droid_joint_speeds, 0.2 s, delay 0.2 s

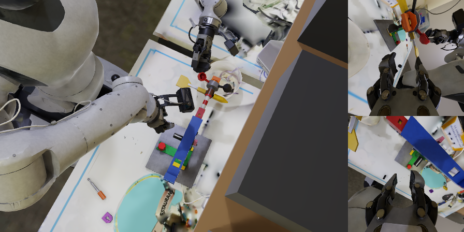R joints 46 -74 -43 -117 53 32 24, 366 -22 246, 28 20 -94, 61 -80 1, 32. L joints 42 -24 -13 -80 -48 -48 -46, 371 217 187, 19 -96 -21, -29 -25 92, 48. Camera 508 -254 1199, -13 26 -96, 90 44 0

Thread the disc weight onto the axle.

[-0.07, 0.31, -0.12, -0.33, 0.17, 0.38, -0.29, 0.74, 0.24, 0.10, -0.26, -0.30, 0.73, 0.04, 0.41, 0.59]
